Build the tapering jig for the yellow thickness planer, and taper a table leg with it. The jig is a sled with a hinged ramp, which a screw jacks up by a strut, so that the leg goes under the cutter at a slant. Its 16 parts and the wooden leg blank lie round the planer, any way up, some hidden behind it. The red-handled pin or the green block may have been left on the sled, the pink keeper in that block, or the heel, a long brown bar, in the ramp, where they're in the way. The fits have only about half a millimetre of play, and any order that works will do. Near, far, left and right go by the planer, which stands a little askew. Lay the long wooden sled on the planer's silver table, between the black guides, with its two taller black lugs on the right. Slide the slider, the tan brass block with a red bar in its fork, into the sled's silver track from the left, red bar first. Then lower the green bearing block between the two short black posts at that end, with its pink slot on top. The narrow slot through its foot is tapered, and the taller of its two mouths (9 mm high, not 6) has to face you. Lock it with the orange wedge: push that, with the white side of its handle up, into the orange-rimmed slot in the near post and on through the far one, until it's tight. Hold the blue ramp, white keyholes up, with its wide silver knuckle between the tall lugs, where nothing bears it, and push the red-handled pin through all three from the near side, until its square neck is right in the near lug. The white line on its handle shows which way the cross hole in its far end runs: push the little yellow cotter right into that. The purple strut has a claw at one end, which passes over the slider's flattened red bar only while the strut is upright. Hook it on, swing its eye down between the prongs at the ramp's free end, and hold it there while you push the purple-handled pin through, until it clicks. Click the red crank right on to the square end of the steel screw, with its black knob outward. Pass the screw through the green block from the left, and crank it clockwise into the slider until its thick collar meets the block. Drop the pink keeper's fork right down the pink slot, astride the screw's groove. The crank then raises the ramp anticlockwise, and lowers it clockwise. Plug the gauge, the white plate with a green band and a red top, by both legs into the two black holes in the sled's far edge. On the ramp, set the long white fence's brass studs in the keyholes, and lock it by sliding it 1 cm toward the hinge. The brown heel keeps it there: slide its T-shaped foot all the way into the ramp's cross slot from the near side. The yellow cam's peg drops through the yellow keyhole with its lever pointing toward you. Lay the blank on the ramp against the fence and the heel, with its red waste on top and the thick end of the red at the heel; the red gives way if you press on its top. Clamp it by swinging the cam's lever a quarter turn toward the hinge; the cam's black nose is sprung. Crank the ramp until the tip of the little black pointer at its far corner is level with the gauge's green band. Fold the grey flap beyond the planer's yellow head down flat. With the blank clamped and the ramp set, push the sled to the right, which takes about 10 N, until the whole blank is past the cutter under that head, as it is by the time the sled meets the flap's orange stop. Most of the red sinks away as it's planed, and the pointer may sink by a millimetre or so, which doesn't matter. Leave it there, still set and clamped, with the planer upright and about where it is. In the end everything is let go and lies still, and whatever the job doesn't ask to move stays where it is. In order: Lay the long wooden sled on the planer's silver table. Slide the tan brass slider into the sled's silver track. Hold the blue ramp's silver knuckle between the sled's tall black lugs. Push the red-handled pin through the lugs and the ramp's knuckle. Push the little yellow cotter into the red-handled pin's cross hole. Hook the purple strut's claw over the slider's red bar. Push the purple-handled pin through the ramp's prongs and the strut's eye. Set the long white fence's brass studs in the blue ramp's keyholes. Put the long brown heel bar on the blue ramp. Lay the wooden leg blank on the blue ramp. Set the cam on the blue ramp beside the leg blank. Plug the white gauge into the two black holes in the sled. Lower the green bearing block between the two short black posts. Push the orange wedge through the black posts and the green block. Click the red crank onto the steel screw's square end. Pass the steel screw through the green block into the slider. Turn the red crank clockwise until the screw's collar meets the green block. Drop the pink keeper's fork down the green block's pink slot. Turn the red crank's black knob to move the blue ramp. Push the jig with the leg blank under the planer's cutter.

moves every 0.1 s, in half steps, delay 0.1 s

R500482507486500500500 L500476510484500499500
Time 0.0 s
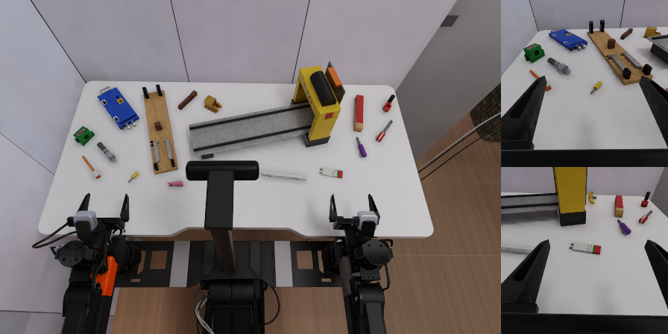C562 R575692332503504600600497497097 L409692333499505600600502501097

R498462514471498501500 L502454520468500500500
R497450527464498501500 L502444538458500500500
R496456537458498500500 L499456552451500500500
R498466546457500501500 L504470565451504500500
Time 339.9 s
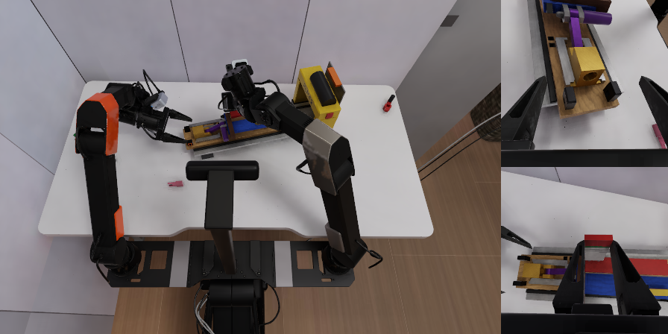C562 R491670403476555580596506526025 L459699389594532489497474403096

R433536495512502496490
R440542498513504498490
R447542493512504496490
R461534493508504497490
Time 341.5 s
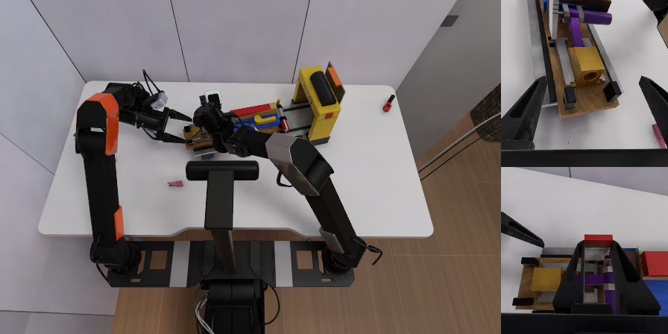C562 R478690401480548586597499523025 L459699389594532489497474403096

R505488504
R504488502
R504488502
R504488502
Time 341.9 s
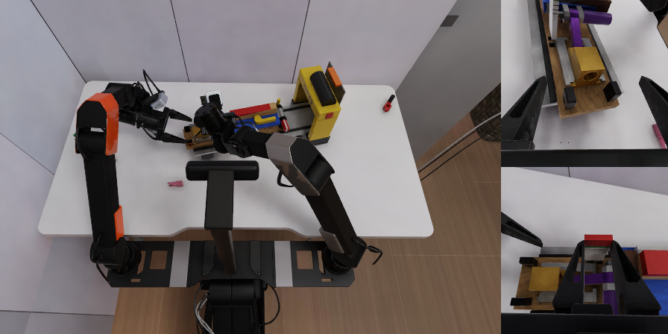C562 R478690401480548586597500523025 L459699389594532489497474403096

R501490502
R501494502
hold
hold
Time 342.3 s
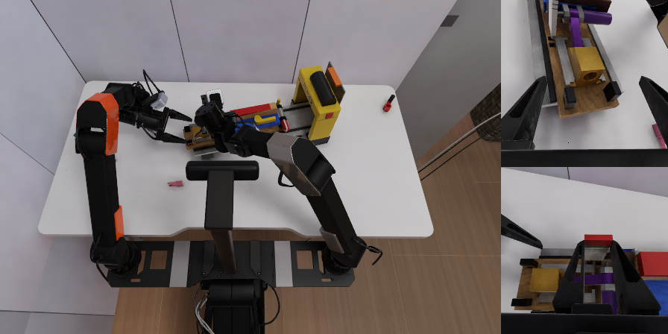C562 R479689401480547586597500522025 L459699389594532489497474403096

hold
R498504501497498500490
R498508501
R500514503
R500520500
R500518500
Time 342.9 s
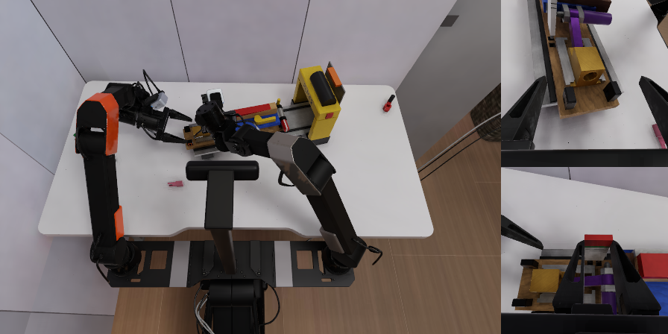C562 R479689402479547586597501523025 L459699389594532489497474403096

R500516500
R500514500
R500516500
R500516500
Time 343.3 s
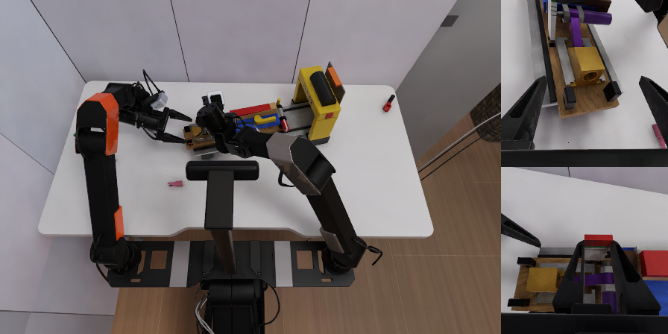C562 R479691402479547586597501523025 L459699389594532489497474403096

R499518498
R499522498
R499520498
R497514500
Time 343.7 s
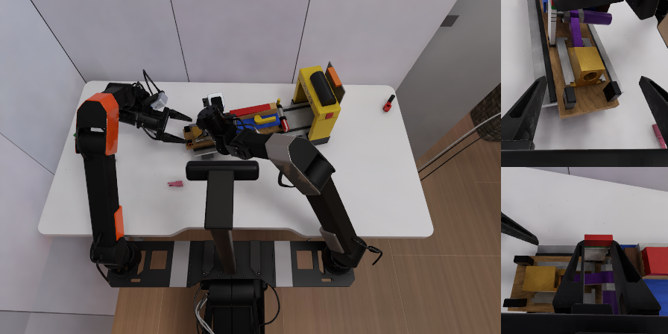C562 R479693402479547586597501523025 L459699389594532489497474403096

R497512500
R497512500
R497514500
R499514498
R497512500
R497512500
R498510501
R499510498
